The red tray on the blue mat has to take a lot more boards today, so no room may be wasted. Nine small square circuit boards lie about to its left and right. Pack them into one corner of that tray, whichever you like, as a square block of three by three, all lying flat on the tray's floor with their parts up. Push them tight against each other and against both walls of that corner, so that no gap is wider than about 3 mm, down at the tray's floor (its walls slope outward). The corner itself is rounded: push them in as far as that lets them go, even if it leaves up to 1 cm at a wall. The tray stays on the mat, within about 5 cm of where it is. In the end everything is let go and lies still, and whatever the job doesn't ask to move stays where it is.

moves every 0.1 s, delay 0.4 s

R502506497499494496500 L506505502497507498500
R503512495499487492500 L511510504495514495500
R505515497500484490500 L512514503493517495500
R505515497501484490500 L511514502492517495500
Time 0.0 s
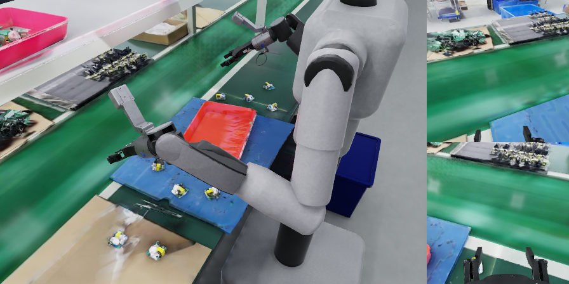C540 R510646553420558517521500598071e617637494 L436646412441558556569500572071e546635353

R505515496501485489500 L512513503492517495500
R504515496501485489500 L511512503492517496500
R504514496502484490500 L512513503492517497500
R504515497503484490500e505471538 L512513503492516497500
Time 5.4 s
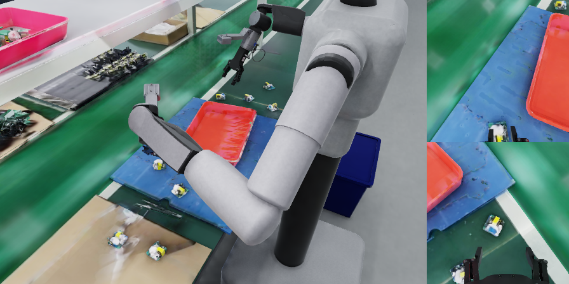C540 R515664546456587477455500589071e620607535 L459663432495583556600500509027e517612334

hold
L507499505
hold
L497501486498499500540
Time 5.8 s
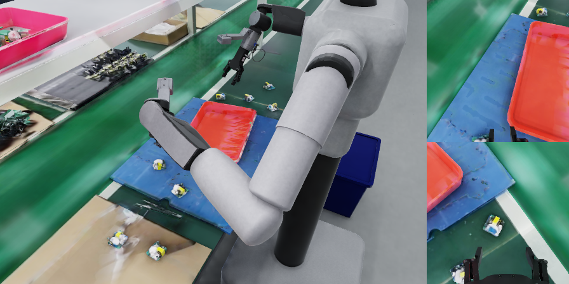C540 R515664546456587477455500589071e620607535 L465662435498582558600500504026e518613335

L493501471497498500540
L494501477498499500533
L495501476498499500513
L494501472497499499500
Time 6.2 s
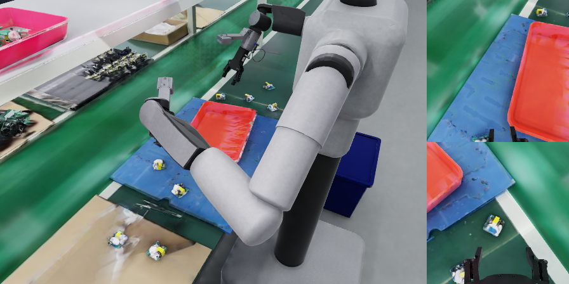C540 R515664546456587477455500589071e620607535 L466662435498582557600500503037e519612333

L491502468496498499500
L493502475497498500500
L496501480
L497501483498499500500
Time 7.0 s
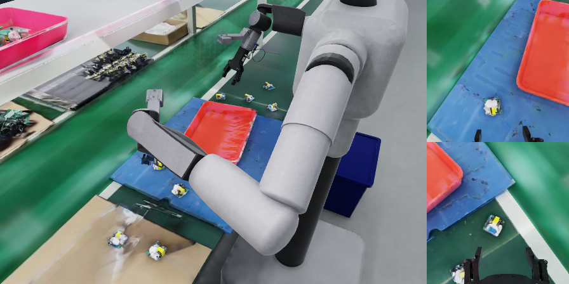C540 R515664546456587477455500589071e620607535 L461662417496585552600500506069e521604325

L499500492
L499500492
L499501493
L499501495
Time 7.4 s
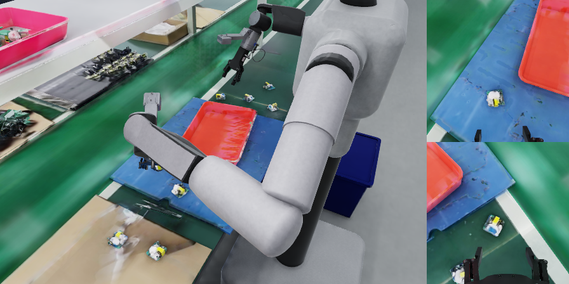C540 R515664546456587477455500589071e620607535 L460662413496586551600500507069e522601323

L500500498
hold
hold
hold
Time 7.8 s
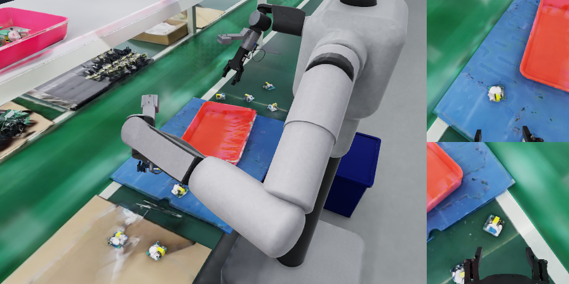C540 R515664546456587477455500589071e620607535 L459662410496586551600500507069e522600322

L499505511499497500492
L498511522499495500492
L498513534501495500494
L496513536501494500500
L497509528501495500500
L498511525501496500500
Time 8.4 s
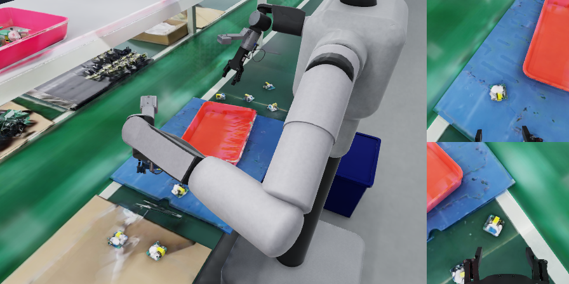C540 R515664546456587477455500589071e620607535 L459664412495587549599500511065e522602324

L496517524500496500500
L498518521
L498515515
L498508507500500500491
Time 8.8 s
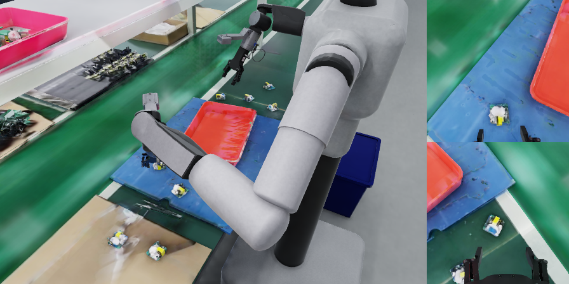C540 R515664546456587477455500589071e620607535 L457669424491587549598500519062e520612333

L499503503500500500491
L498500501500500501486
L499500501500500501491
L500500501500500500494
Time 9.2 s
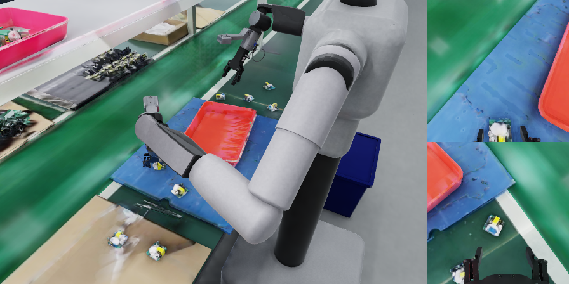C540 R515664546456587477455500589071e620607535 L457676430491587549598499521059e519616338

hold
hold
hold
L500500501500500500481
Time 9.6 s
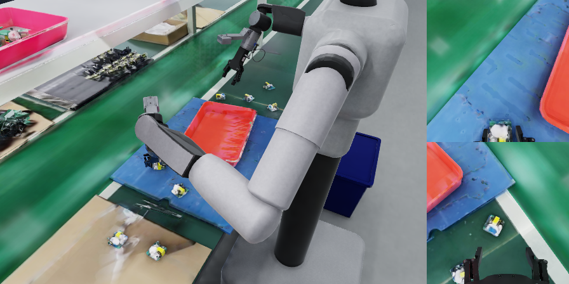C540 R515664546456587477455500589071e620607535 L457676430490587549598499521046e519617338

L500500501500500500481
L500500500500500500487
L500500500500500500490
L500500500500500500490
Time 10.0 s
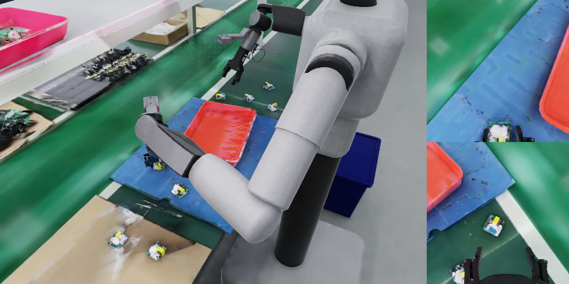C540 R515664546456587477455500589071e620607535 L457676430490587549598499521039e519617338

L500500500500500500490
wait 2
L500492500501501501490
L500484500502501501490
L501474501504502501490
L503470502504503501490
L512474508504505501490
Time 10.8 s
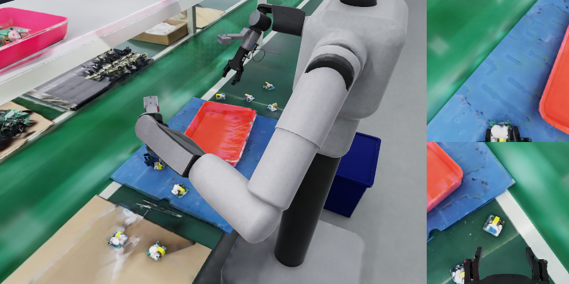C540 R515664546456587477455500589071e620607535 L457675431490587549598499520037e518616338

L521481514504507501490
L529491519504508500490
L530497521503508500490
L529500520502508500490
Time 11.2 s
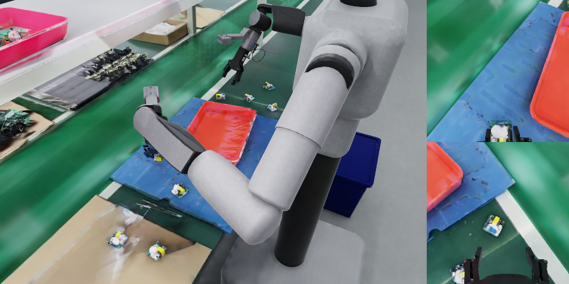C540 R515664546456587477455500589071e620607535 L458666432491584553599499517037e518614336

L528500520501508501490
L530500521501508500490
L530499523501508500490
L530499522499509500490
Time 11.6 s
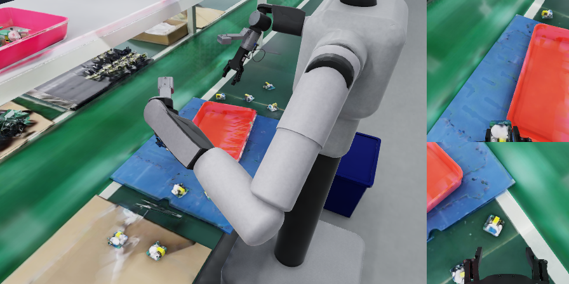C540 R515664546456587477455500589071e620607535 L468662439497582558600499507037e519615336

L531498523498510500490
L530498523499509501490
L530498523498509501490
L529499521497509501490
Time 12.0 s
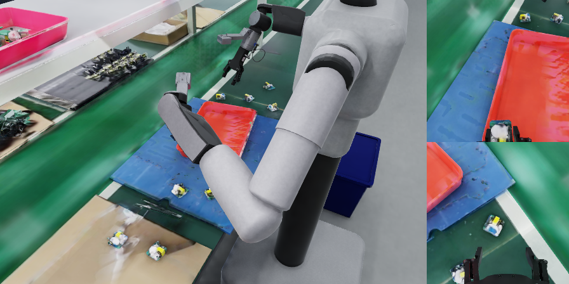C540 R515664546456587477455500589071e620607535 L482663448504582558600499494037e518617339

L524497519497508501490
L519498514498506501490
L515498512499505501490
L512499509499504500490
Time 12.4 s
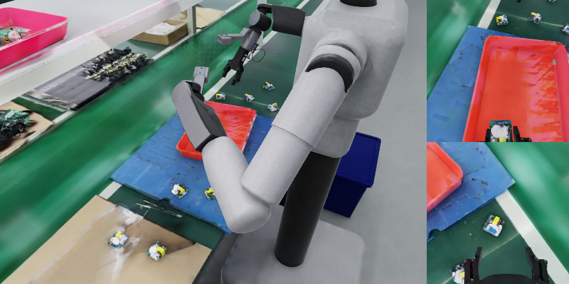C540 R515664546456587477455500589071e620607535 L493663456510584553598499482037e515618345

L510498508499503500490
L507499506499503501490
L507499505
L506500505499502500490
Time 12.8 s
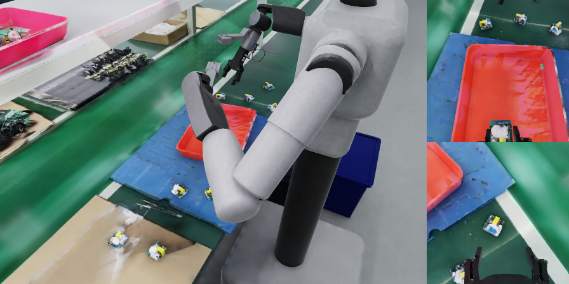C540 R515664546456587477455500589071e620607535 L499662460513585550597499476037e511619349

L506500505
L505499505499502500490
L505499503
L502499502
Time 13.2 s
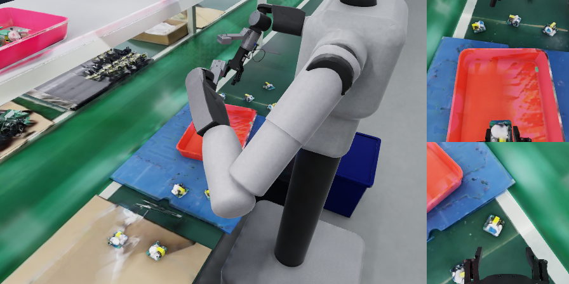C540 R515664546456587477455500589071e620607535 L502662462515586549596499472037e510619352

hold
hold
hold
R497505495500508500490 L499500515
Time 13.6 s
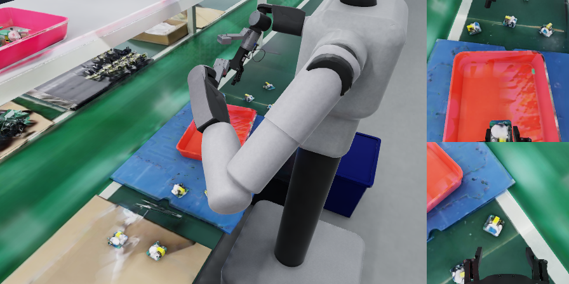C540 R515664546456587477455500589071e620607535 L504662464516587547596499470037e508619355

R493509489500515500490 L499501529
R493511483499514501493 L499501537
R493509484499512501500 L499501538500501501490
R494508487499511500500 L498501536
R493507487499511500500 L499500536
R493508488499513501500 L498501536
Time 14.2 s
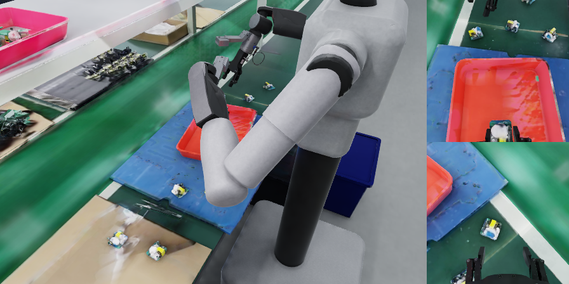C540 R513667543452587486469499595061e621612531 L504663473516587547595499470037e507620363

R494507487499511501500 L499500533
R491512487499510500500 L498502530
R487517489499511500500 L498504530
R487518490499507501500 L499514520
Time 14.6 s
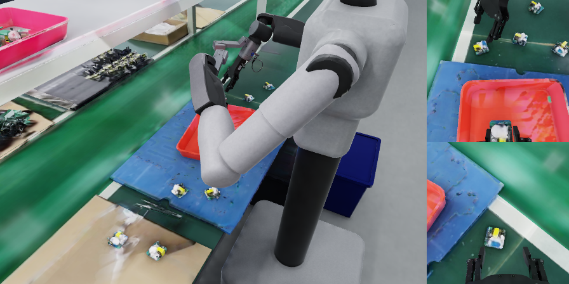C540 R510670540451587494487499599061e619620524 L504663487515587547595500470037e505621377

R489516493 L500523510
R495510498499500500492 L500526502
R498505499499500500492 L502523500
R499501500500500500486 L501514499
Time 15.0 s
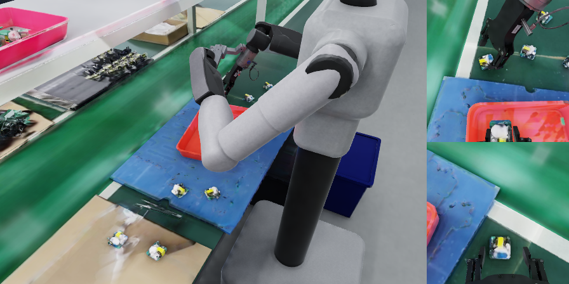C540 R507674537450587501499499600061e616627517 L503665497515587547595500470037e505621386

R500501499500500500490 L502508499
R500501499500500500475 L501503500501501500507
R500501499500500500480 L501502500
R500501499500500500487 L500502499500500500514
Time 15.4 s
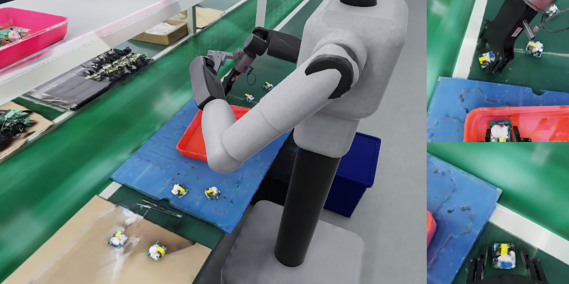C540 R505678536450586500500500600051e614629515 L503673499515587547595500470037e508623388

R500501499500500500490 L499501498499499500505
R501492498500499500490 L499491496
R501484498500498501490e504492511 L498479495
R501470496500495502490 L496471491501500500528
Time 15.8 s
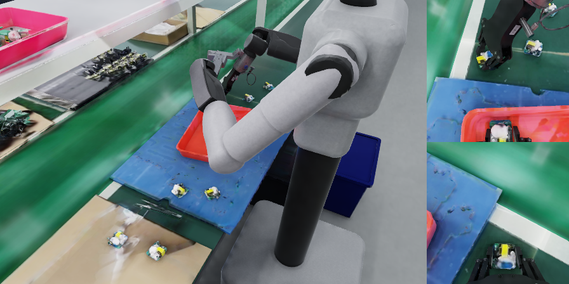C540 R505678536450586500500500600036e615629515 L503674499516586548595500469040e508624388

R502463496501492502490 L495470487501500500528
R502468491501487503490 L493481477502498500519
R504479489501484503490 L491490468503497500500e504505466
R505490493500489501490 L494500474501497499500
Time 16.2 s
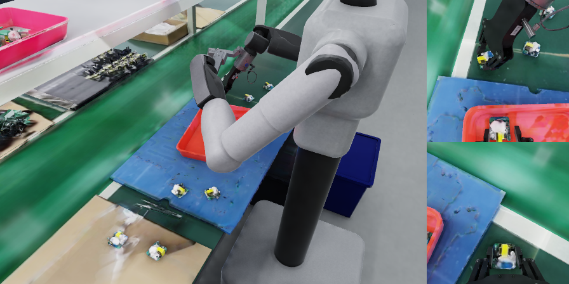C540 R506672534449586498497501600036e616626518 L503667497516587547595500469051e506623385

R504496495500492500490 L496501474501497499500
R503498492500490500490 L495500469502497499500
R504499491500489500490 L492502461502496499500
R503499497501494500490 L495502475
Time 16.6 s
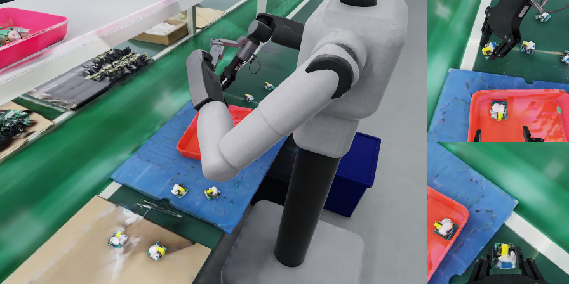C540 R506663530447584489481500598036e619620525 L501662489514586550596500472069e505622377

R503499496500493500490 L496502475501497499500
R503499491500490500490 L495500470502497499500
R504500491500488500490 L492502461502496499500
R503500495500492500490 L496502474
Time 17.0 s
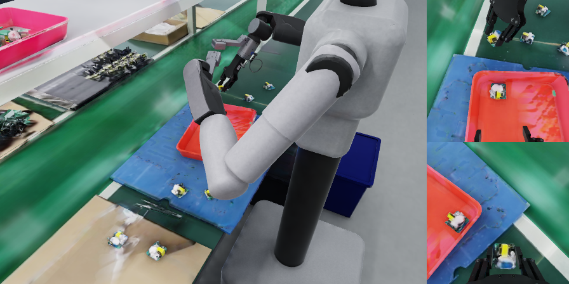C540 R508662527449584482468500595036e620615529 L498662476513584552597500476069e509623364

R503500497501493500490 L496502474500497500500
R503499493501490500490 L495500469502497500500
R504499491501488500490 L492502461502496500500
R503499496501493500490 L496503473
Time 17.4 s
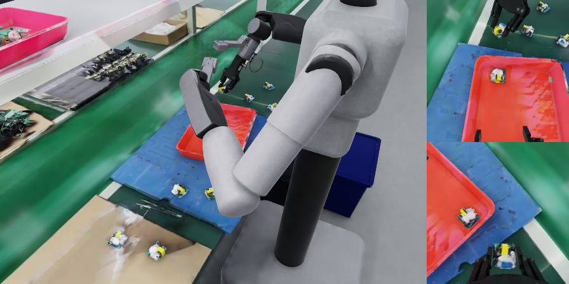C540 R509662523451583475456501590036e620613531 L496662466512583555598500479069e513622354

R503500496500493499490 L497502474500497499500
R503500492500490499490 L497500469501497499500
R503499492501489499490 L495502460501496500500
R502499495501493500490e496489508 L498503473
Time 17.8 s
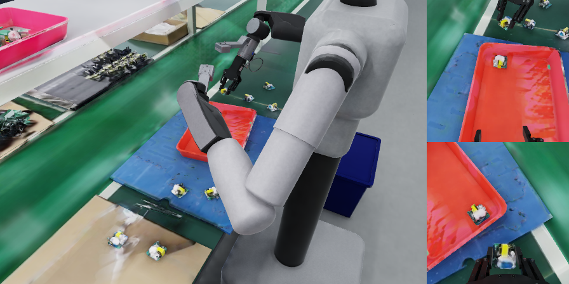C540 R510662520454584469444500583036e619610533 L493662454509582557599500484069e520619341

R502499495501493500490e496488509 L500503473499497500500
R504500494502490499490 L501501468500496500500
R504499492501488499490 L501503461500496500500
R501498496501493499490 L503504473
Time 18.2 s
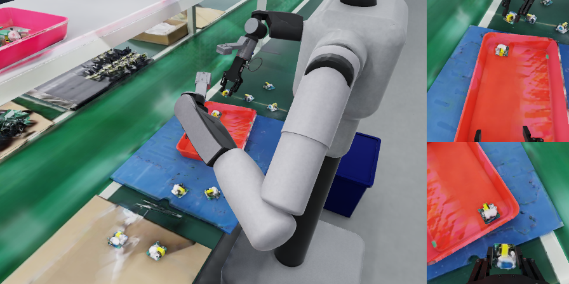C540 R511662516459584464434500575036e618608535 L492662444507580559599500487069e525615332

R501499495501493499490 L505504473498497499500
R503499491501490500490e492489508 L506501468498496499500
R503499490501488500490e491487509 L507503461498495500500
R502499498502493499490 L506503474499497500500
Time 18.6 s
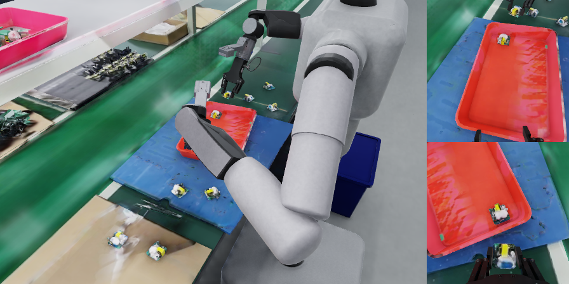C540 R513662513466585460424500565036e615605538 L492662431504580560600501492069e534608322

R501498497501493499490 L508504475498497499500
R503499493501490499490 L509502470498496499500
R503499490501488500490e489490506 L512503463497495499500
R501499493501493500490e492487507 L509503475498497499500
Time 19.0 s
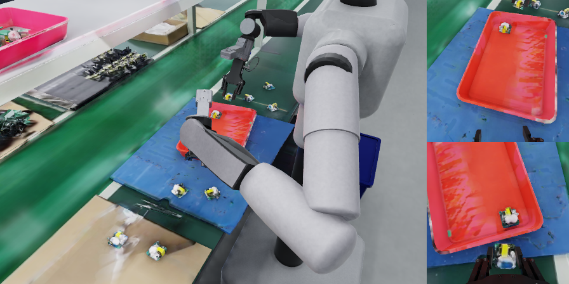C540 R514662510472586457416500554036e612602540 L493663419501581559600501498069e543601316

R499499501 L509503475498497499500
R499498503 L508502471498496500500
R500499502 L509502470498495499500
Re499489505 L509502475499496499500
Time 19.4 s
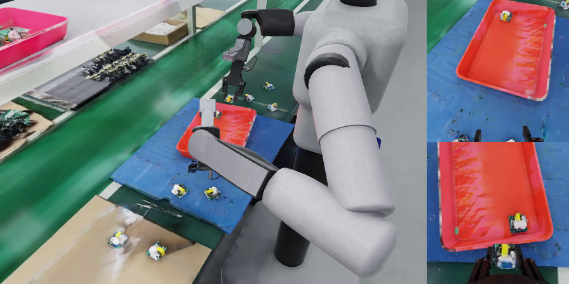C540 R515663506479586454409500542036e610601541 L496663408498582557600500503069e555597313

Re499487506 L507501480499497500500
R500499504 L505501483
R499498503 L504501487499499499500
L503501489499498499500
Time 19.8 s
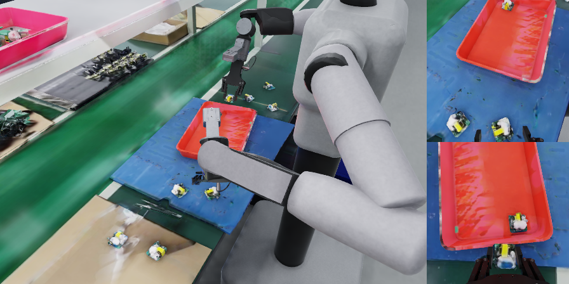C540 R515662505479586454409500543036e609598542 L499664398496584555600500508069e565594312

L503501491
Re499491504 L503501492
Re499490504 L503501493499499500500
R500500503 L502501492
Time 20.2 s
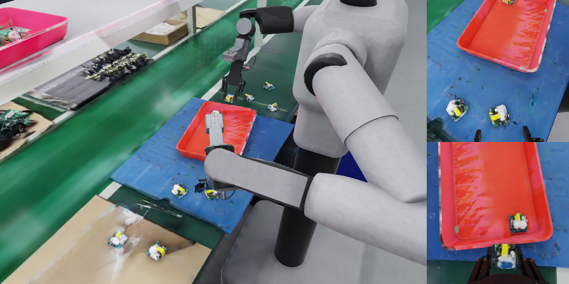C540 R515662506479587455409500542036e608596543 L501664392495584554599500510069e571591313

L502500493
L502500495
L501501497
hold
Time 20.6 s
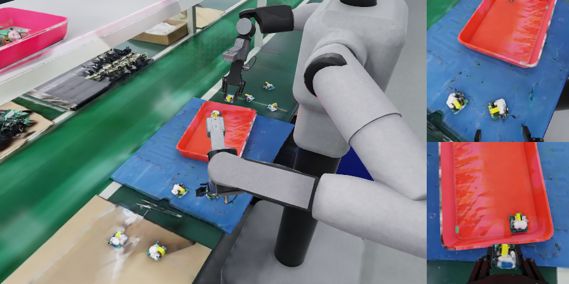C540 R515662506479587455409500543036e608594544 L501664390494585553599500512069e574591313

hold
hold
hold
R499500488 L499505507501494500491
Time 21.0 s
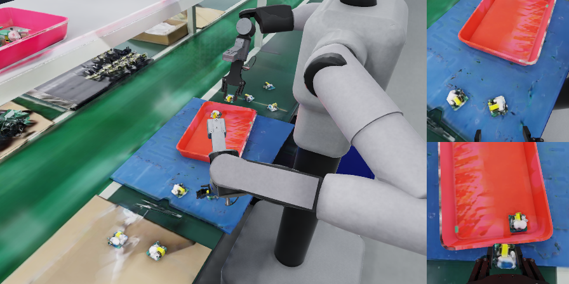C540 R515662506479587455410500543036e608594544 L502664388494585553599500512069e576591314

R498499476 L497509515503488501491
R499500466 L497511522505485501494
R499501465 L496511522505485501500
R500506473 L496514521501489499500
R500511480 L496516521497492498500
R501520490 L495513518495497498500
R501526494 L496509515495500498500
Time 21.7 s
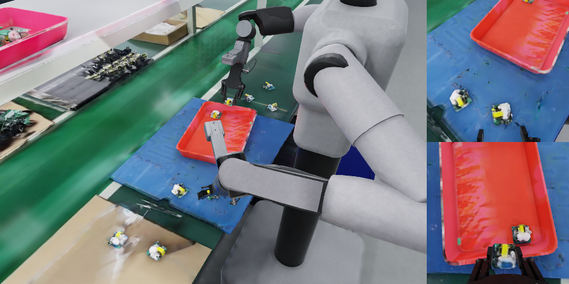C540 R514662497478587455410500544036e607596543 L500669394482582554595500531062e578596317

R501525498 L496505508497501500491
R502519498 L498502504499501500491
R495510500 L499501500500500500486
R489504502 L499500500500500500491
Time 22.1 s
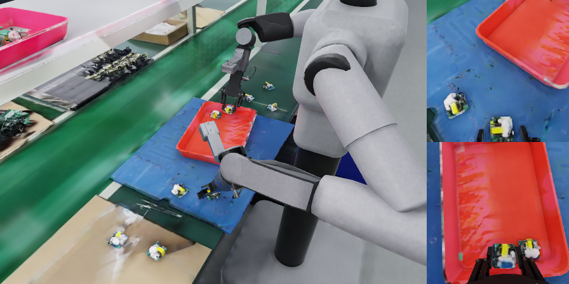C540 R513669492478587455410499543036e605599542 L499675400482586547593499538062e576603320

R487500503 L499499500500500500476
R488499503 L500499500500500500480
R496501501500492500490 L499499501500500500487
R501502498500485500490 L500500501500500500490
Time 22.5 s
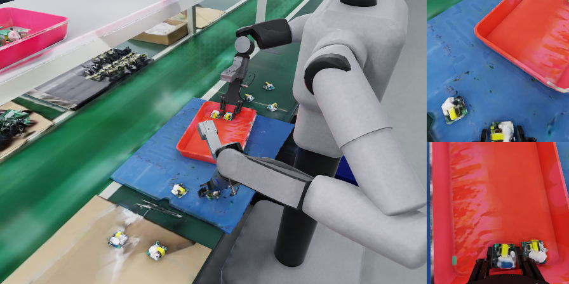C540 R513674492479587455410500543036e603601541 L498676401482587546593500537048e573605320

R501502499500491500507 L499491504506501503490
Re495493503 L498482507512501505490
R500500499500500500514e498492504 L499476508515501505490
R500499502501500500505 L499474510517502506490
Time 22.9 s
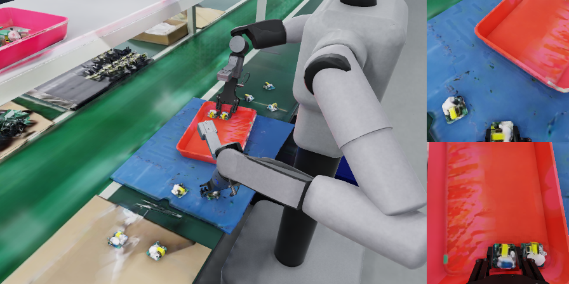C540 R510674493482587453407500536036e599602540 L498676401482587546593500537037e574605320

R500490503 L496478519512505505490
R501482503 L495485526507507502490
R500482503 L494487526505507502490
R501483505500501501528 L494493527500507500490
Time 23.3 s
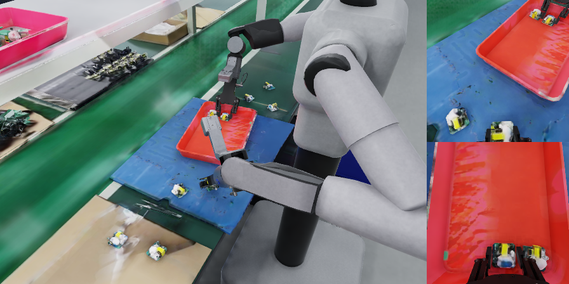C540 R510674493484587452405500531045e597599541 L498666406477573564594500534036e579603321

R504482507500502500528 L494498533496508499490
R505480509500502500519e509484507 L492496540495511500490
R502486506e505486506 L494496527497508501490e456512501
R507494511500505501500 L495496527496508501490
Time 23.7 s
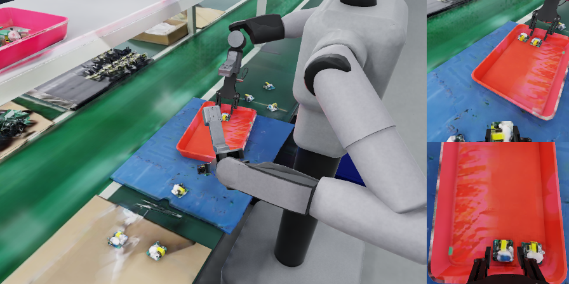C540 R511668494484586452405500532051e599597543 L496663415482570569597499526036e573607322

R512497514498509501500 L498500532494509499490
R517498519498510500500 L496497539494511501490
R512499513499507500500 L495496527497508501490
R513500513499508501500 L499496527497508501490
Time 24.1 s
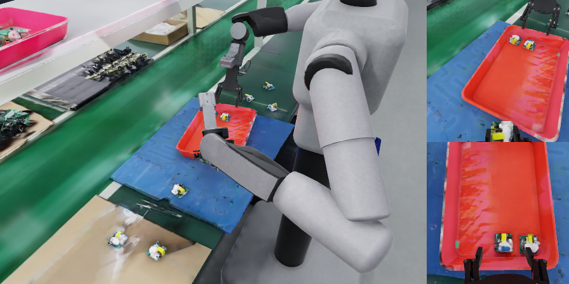C540 R512662497481586452407500536069e603592544 L495663426491575566599499515036e555613323

R516500516498510501500 L503499531495510501490
R521501522499512500500 L505497539495512501490
R514501514499508500500 L501496526498508501490
R514501513499507500500 L503496526498508501490
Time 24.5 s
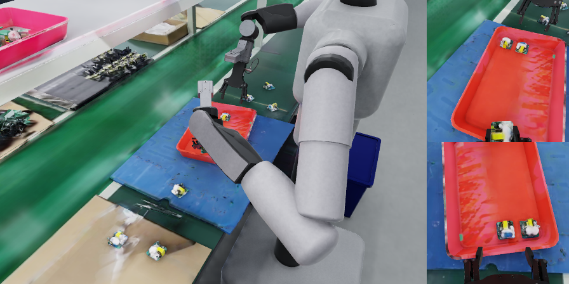C540 R517662502475585453411500546069e611589545 L494663437498578562600499504036e539617328

R516501515499510501500 L508499530496510501490
R521501521500513501500 L512497538496512501490
R515502513500507500500 L506497524498508501490
R518502515500509499500 L506497524498508502490
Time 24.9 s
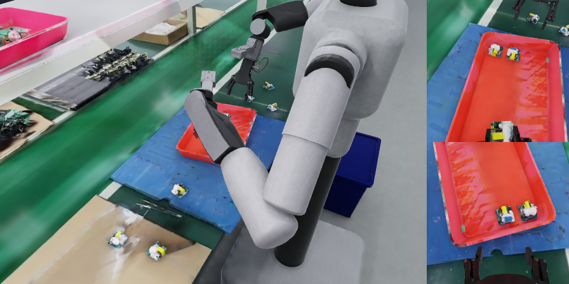C540 R523662509467583455419500558069e622583545 L497663449507583556599499490036e524620339

R521501520499514500500 L509499529496510502490
R522503519500512499500 L509497527497509501490
R524504518501512498500 L502497513499504501490
R527503520501515498500 L499499503
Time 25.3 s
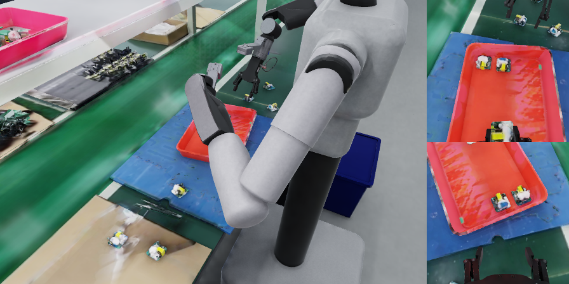C540 R528662515460582459427499569069e629577543 L500663459512585551598499478036e515621349

R523504517501511497500
R521504513501509497500 Le495495498
R519502513501511497500 Le494494498
R522503514501511497500 L498500499
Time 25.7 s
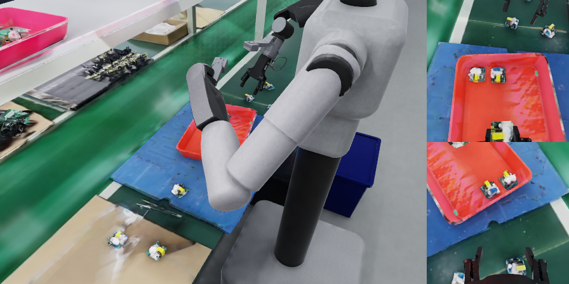C540 R537662524452582469445499583069e636567541 L503662466516587547595500469036e508620357

R514502507501506498500
R512503505500505498500
R510502505500505498500
R511502507501505498500
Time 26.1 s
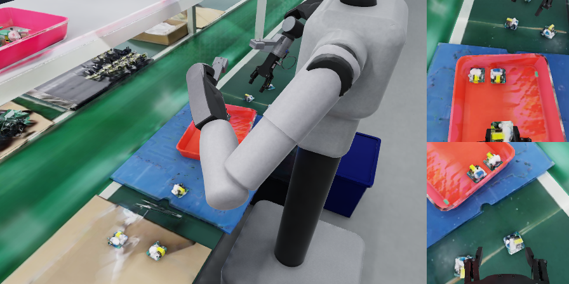C540 R544663530451584477458499591069e641560538 L503662467516587547595500469036e507619357

R508501505500504499500
R507502503500503499500
R507502503500503498500
R507501502500503498500
